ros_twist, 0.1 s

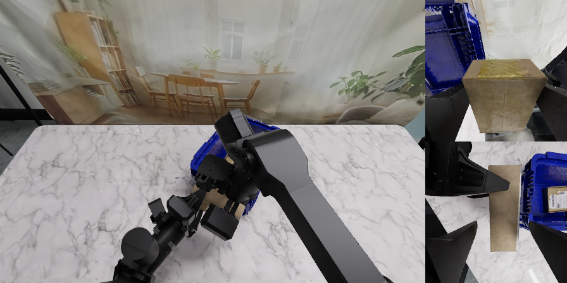R 357 -37 232, 23 22 -95, 89 -45 11, 76. L 387 19 183, 78 -62 9, -15 -5 99, 70. Camera 87 -10 707, 69 1 -73, 2 -100 0

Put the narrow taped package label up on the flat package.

right_twist: {linear: {x: 0.009, y: 0.007, z: -0.031}, angular: {x: 0.00, y: 0.00, z: 0.00}}
right_gripper: {position: 0.076}
left_twist: {linear: {x: 0.000, y: 0.000, z: 0.000}, angular: {x: 0.00, y: 0.00, z: 0.00}}
left_gripper: {position: 0.059}
